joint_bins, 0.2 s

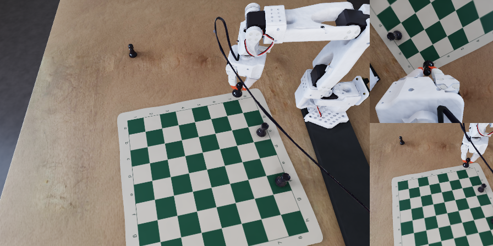R joints 9 -7 13 85 -9, 181 -29 78, -3 -1 -100, 93 -36 -2, 12. Camera 293 285 493, 0 -48 -88, -100 5 -3

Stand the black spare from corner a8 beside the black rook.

88 127 136 122 88 15
